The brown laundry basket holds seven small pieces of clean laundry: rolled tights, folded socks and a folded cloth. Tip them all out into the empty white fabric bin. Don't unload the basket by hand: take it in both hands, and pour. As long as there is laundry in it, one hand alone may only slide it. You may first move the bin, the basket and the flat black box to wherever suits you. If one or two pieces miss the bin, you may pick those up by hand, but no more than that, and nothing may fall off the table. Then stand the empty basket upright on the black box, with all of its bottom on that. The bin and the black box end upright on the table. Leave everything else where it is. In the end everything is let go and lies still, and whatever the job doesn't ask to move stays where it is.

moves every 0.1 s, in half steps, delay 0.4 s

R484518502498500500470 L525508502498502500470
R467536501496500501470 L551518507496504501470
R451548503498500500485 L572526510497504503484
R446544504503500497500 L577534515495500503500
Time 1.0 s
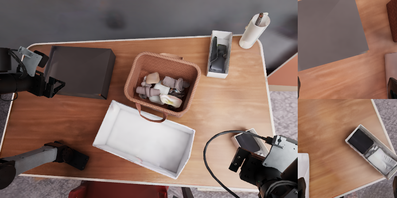C573 R557642245520588542591499459098 L393640314520588543591500458098

R450538506507500496500 L576534519497496505500
R471520507509504496500 L549524517499492502500
R472522511509504496500 L547522518503488503500
R468528512511502495500 L555524516505488503500
R453540509509500496500 L572530518505490505500
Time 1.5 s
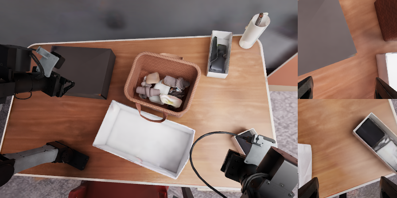C573 R547654245516591538593499463069 L408644314522589539587500450069

R469524507509502496500 L555526516503490503500
R472522511514502497500 L550526521505486503500
R468528512514502497500 L556524518509484502500
R455540509514498497500 L568528517511484502500
R451540511516498498500 L580534516513484501500
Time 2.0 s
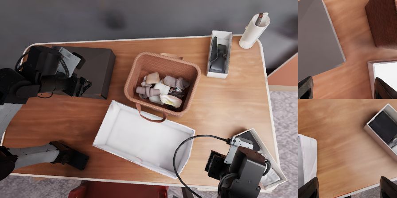C573 R538663244515591538594499465069 L422649315521589540586502449069

R454540513518500500500 L576536519514480499500
R458536514520500499500 L569532521516478498500
R460532515521500501500 L565530522516478498500
R465526516521502501500 L558526521516478496500
R469520516521502501500 L550524521516480496500
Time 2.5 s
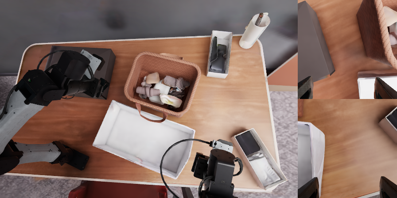C573 R529673244514590542595499469069 L436655316518588545588506453069

R473516515519502502500 L541518519516480496500
R483506514516502500500 L526514516512484497500
R487502515515504501500 L520514514510486500500
R489500513513502501500 L515514513508486500500
R488502511513502501500 L515516511506488501500
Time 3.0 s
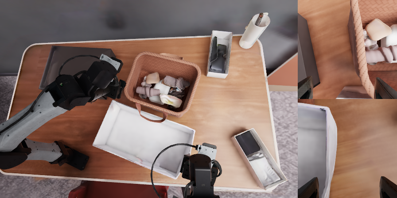C573 R521682244512587548596502473069 L449660317517583552591507460069

R490502509511502502500 L514518509506490501500
R490500509511500502500 L514516509506490501500
R490500509511500502500 L512514507507490503500
R487502507511500502500 L512516507507490503500
R492498508510500500500 L508514508505492503500
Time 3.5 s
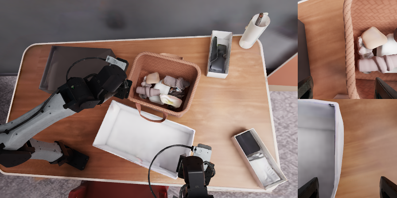C573 R518685244511585551596504473069 L454662318516581556593506464069

R496494507508502500500 L502510510504494501500
R500490508508502500500 L498506509503494503500
R500490508508502500500 L496506507503494503500
R499490506508502498500 L496508507503494503500
R499492506506502499500 L495508505503494503500
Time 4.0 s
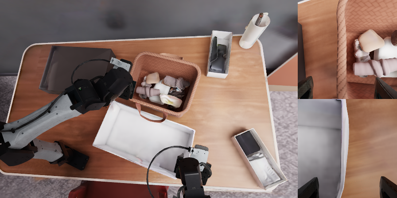C573 R516687244509584553596505474069 L456663318516580558594506466069

R499494504 L497508505
R501496504 L497506503
L498504500
hold
hold
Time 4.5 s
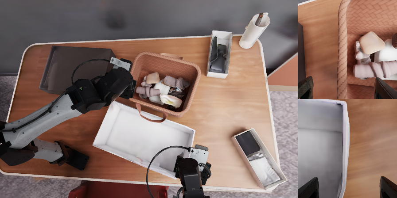C573 R516686245510583555596506474069 L456663318514579560595507468069

hold
R499514513 L500512508
R499530523 L502522518
R498550535 L505536530
R499556541 L508540535
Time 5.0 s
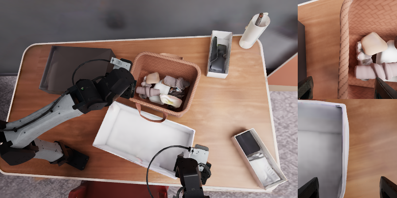C573 R516686246511583555596506473069 L456664319513579560595508469069

R499546541502502501500 L506532536500504500500
R501532539 L508526535
R502518536509502502500 L511520530499506496500
R503518532507500503500 L511522528499506496500
R505520523 L510522524498506499500
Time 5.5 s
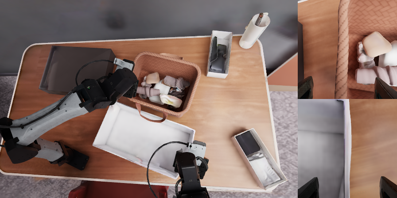C573 R515695249511585552596504473069 L456670322511579560595509470069

R504516516 L508514517498506499500
R502508510 L508512515498506499500
R501506504 L506508515500506498500
R500508502 L504512516500506498500
R502508500 L504516516
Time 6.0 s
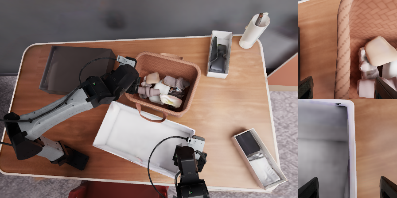C573 R516698255511582555596506472069 L458675327511579560595509470069

R501510498 L504518516
R501508498 L505512513
R500506498 L504506509
L501502506
L501500506
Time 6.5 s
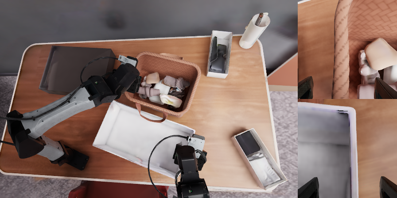C573 R516698255511582556596507472069 L458677328512578561595509469069

L501502506
L501502504
L501500504
hold
hold
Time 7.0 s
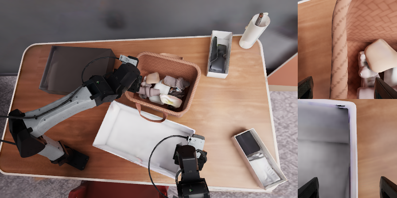C573 R516699255510583555596507473069 L459677329513579561595509469069

hold
hold
hold
R504500499500502498460 L497498503500498500460
R506500499500502498460 L495498503500498500460
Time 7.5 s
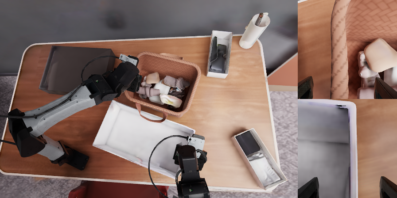C573 R516699255510583555596507473069 L459678329514579559594508467069

R506500499500502500460 L495498503500500498460
R506500499500502500470 L496498501500500500470
R503500497500500498479 L498498499500500500480
R499504494498498499492 L497498497500500500493
R503504493497498497492 L497498497500500500493
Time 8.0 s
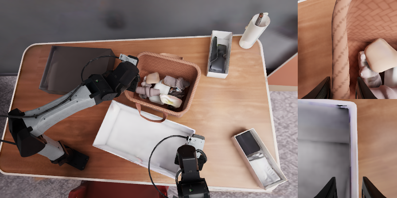C573 R516699255510583555596507473021 L458678330514579559594508467020

R503504493497498497492 L500498498500500500493
R501506479497496497492 L497498497
R500506465497494497492 L497498497
R503494442497490495492
R507482424495486495492
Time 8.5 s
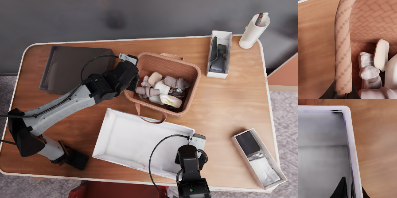C573 R516698256509582556596508472008 L458678330514579559594508467008

R518460438493486497493
R529436465496488501493
R529422485497488503493
R523404495501486506493
R517398494504484507493
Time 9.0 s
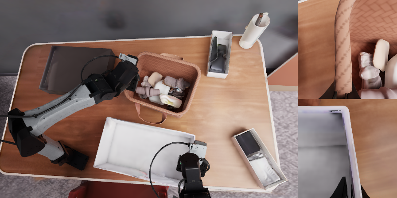C573 R520695246511582556597504476008 L458678330514579559594508467008

R516402488502482508493
R500434490502484508493
R500438490500482508493
R504436489500484508493
R514414489502486508493
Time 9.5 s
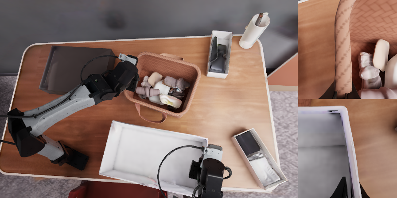C573 R529680245511583555597503476008 L458678330514579560594508467008

R503426497506488507493
R500430500504484509493
R504434499500484510493
R517420502502486510493
R505434503506486509493
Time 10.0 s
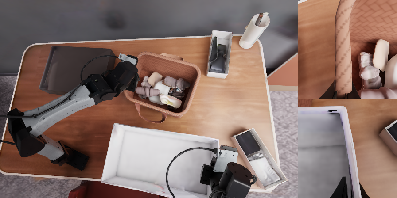C573 R536667244510583555598502479008 L458678330514579560594508467008

R499434504506484509493
R497438505503484512493
R504432509503486512493
R502438510504488509493
R488460501505488511493
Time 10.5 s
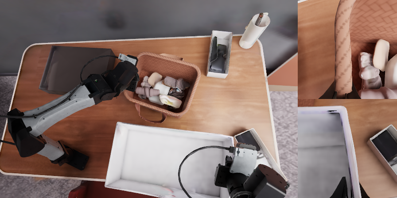C573 R542657244508583555598502482008 L458678330514579559594508467008

R483466498503488512493
R483468498503490512493
R486464503505492511493
R486466503505492511493
R484470502505494511493
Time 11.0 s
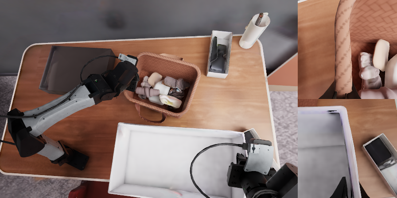C573 R548648246506584554599502486008 L458678330514579559594508467008

R484472502505494511493
R484472502505494511493
R484472502505494511493
R482476502505494511493
R478482501505494511493
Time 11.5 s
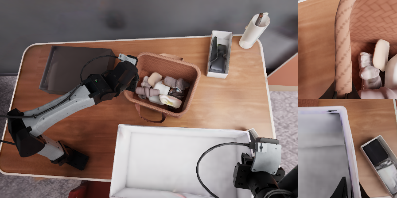C573 R550644247505584554599502487008 L458678330514579559594508467008

R475486500505496511493
R475486500507496511493
R478486501507496511493
R480486501506496509493
R485488499503498505493
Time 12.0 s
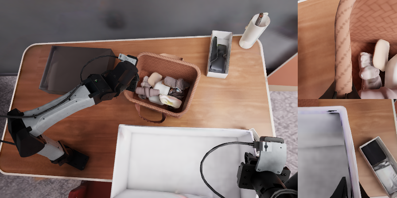C573 R551642247504584554599503488008 L458678330514579559594508467008

R492494500
R496498499
hold
hold
hold
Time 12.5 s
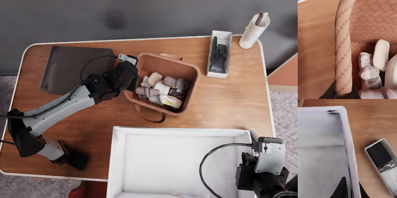C573 R548640247500583556599507491008 L458678330514579559594508467008

hold
R509488510500506502493 L482500484
R518476523501512504493 L463502465
R525470535501516504493 L445504447500504500493
R526476541499518502493 L441504440
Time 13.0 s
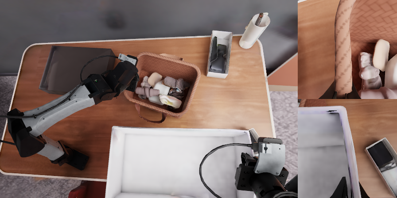C573 R548640247499583556599507490008 L458678330514579559594508468008

R521486536494518501493 L453504447
R521488536494520499493 L463504445501506498493
R522488540494520499493 L464504443501506498493
R521492538496520499493 L468504444501506498493
R518494543496522499493 L469504439501506498493
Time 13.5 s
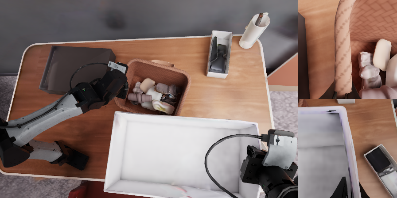C573 R551634253502581558598510483008 L445678320512580559594509468008

R515496546495522497493 L469504435501506498493
R513494548497522497493 L471504439
R512496553497522497493 L472504435
R509496555497524497493 L474504432
R509496555497522495493 L479504435
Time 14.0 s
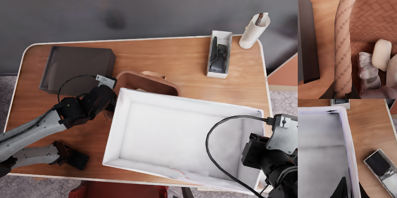C573 R552631261506582557596511474008 L436678308514579559593509465008

R501500559497522495493 L478504431
R500504562497524495493 L479504427
R498506560499522494493 L480504433
R493514567499522494493 L480504433499496496493
R488520573501522494493 L481504435
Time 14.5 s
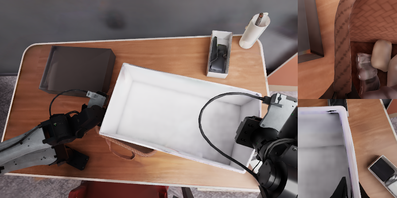C573 R550629273511583555593511465008 L429678291516579559592510462008

R489520575501520494493 L484506440501494496493
R487530575502516491493 L488504449501496496493
R487536577506514490493 L490504459501494496493
R483542576506512490493 L492504465501494496493
R482552580508508492493 L498504472501496496493
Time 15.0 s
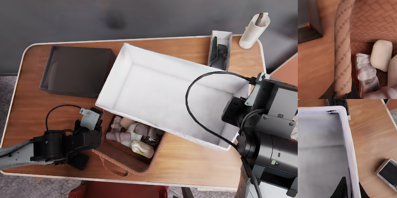C573 R544633285515585551590510457008 L424678277518579558591509459008

R484558582508504492493 L501504477
R484566582508502490493 L504504483500500498493
R495542567510502489493 L506504488
R493542565512500491493 L510504491
R490548564512500491493 L510504491499502496493
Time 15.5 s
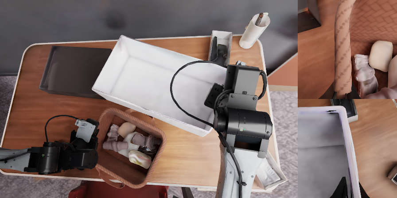C573 R538643294516586549589509455008 L422678270518579558591509459008

R485562567512498491493 L512504491
R489544558512498491493 L513504493499504496493
R489546560512496491493 L515504494
R490554562514496491493 L515504494499506496493
R486572563512494491493 L516504496499506496493
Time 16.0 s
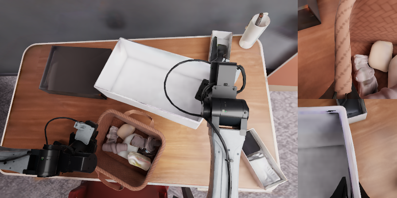C573 R534655301515586548590508457008 L422678269519579558591509458008

R488558552510494491493 L514504497500506498493
R490556554510492491493 L514504497500506498493
R491556558512490491493 L512504499500506498493
R485570559513488493493 L512504499500506498493
R487560550511490493493 L510504500
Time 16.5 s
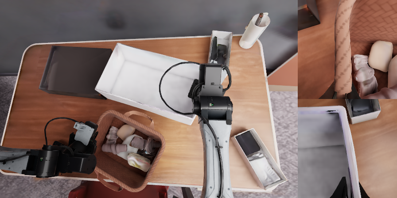C573 R529668307513586549592508461008 L422678269520579558590509457008

R484566547509488494493 L507504503
R487566548511486493493 L503504505500502498493
R485570551513484493493 L501504506
R488560544511486493493 L501504506
R489556542511486493493 L497504507500498498493
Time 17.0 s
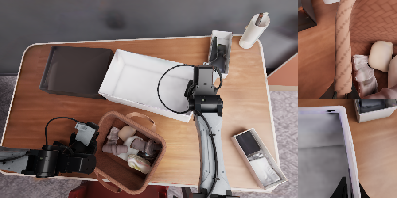C573 R527680312511586550593508465008 L423678268522579557588509453008

R493544539511486493493 L496504507
R492538537511488493493 L496504507
R493538532509488494493 L494504508
R496538526507490494493 L492504508500494500493
R497534523507490494493 L492504508
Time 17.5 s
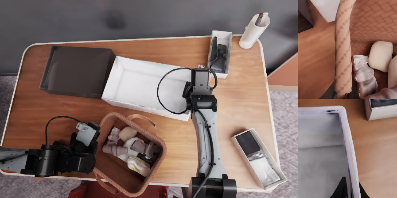C573 R526690316508585552595509471008 L424678268525579556586508450008

R499532521507492494493 L492504510
R499530521507492494493 L492504510500494500493
R500530518507494494493 L490504509500494500493
R500532518505494495493 L490504509500494500493
R502528516505494495493 L490504509500492500493
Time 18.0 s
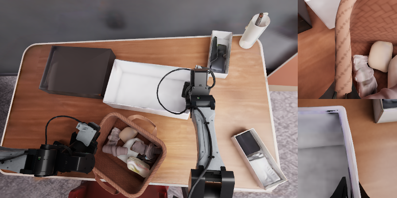C573 R525695319506585553596509475008 L424678268526579556585508449008

R504522516505496495493 L490504509500492500493
R503516514505496495493 L490504509500492500493
R505514511505498495493 L490504509500492500493
R505516511505498495493 L490504509500492500493
R505516511505498495493 L490504509500492500493
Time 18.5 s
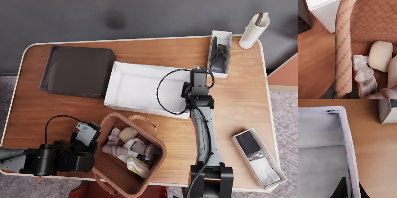C573 R524698320504584554597510478008 L424678268527579555585508448008

R504514509503498495493 L490504509500492500493
R505512505 L490504509500492500493
R504512501 L490504509500492500493
R504510501 L490504509500492500493
R504510501 L490504509500492500493
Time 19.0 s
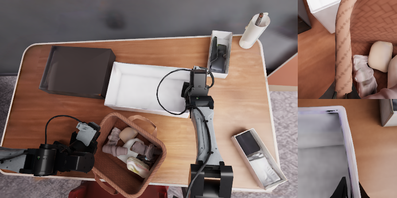C573 R524698321504583556597509479008 L424678268527579555585508448008

R504510501 L490504509500490500493
R504510501 L490504509500490500493
R504510501 L490504509500490500493
R502510501 L490504509500490500493
R502510501 L490504509500490500493
R502510501 L490504509500490500493
R502510501 L490504509500490500493
R502510501 L490504509500490500493
R502510501500500498540 L495502503500496500493
R502510501500500498540 L500500500500500500493
R503510497497502497539
R503508485491502498513
R501482467489502498507
R499456453489502498500
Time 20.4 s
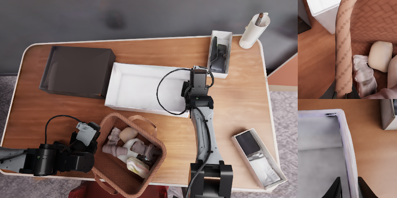C573 R524699323504581559597510480046 L424678268527579555585508448008

R499456451489502498500
R486432442489494498500
R472406443495488497500
R463384445500482498500
R444378445500472498500
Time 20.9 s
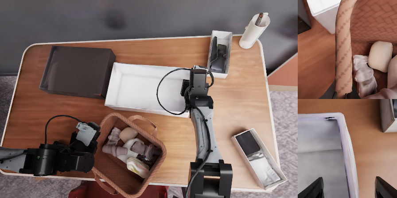C573 R524699320505583555597508479058 L424678268527579555585508448008

R431386442497464497500
R435404451495466497500
R431408450496462499500
R429404449498460499500
R438404453500464500500
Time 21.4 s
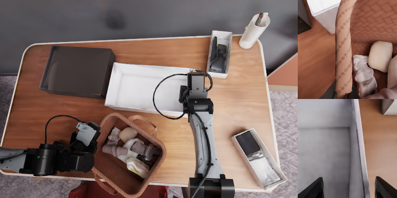C573 R519691311502588548599503489058 L424678268527579555585508448008

R430398448500460502500
R426396445501456504500
R437406449501464504500
R433408444501460504500
R430408438501458504500
